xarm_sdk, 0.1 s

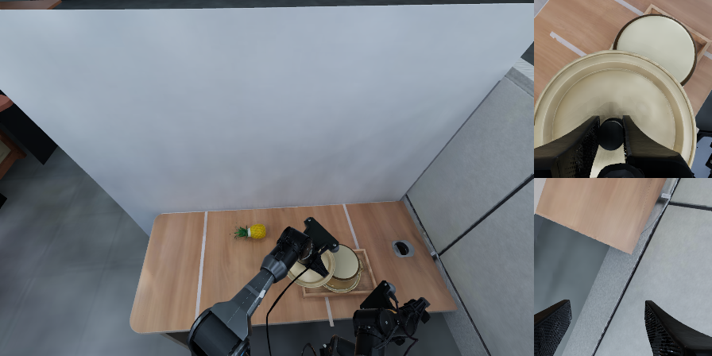R 65 -341 157, 12 -75 -64, 42 -55 72, 69. L 248 -79 174, 22 -30 -93, -80 -60 0, 23. Camera -72 59 936, 65 -1 -76, -3 -100 -1
right.set_servo_cartesian([64.9, -340.7, 157.3, 131.7, 14.5, 21.6])
right.set_gripper_position(639)
left.set_servo_cartesian([248.3, -78.8, 174.4, 179.9, -21.8, -53.3])
left.set_gripper_position(211)

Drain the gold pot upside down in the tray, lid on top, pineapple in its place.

right.set_servo_cartesian([64.8, -340.6, 160.0, 131.5, 14.4, 21.3])
right.set_gripper_position(646)
left.set_servo_cartesian([248.2, -78.8, 174.8, 179.9, -21.9, -53.3])
left.set_gripper_position(68)
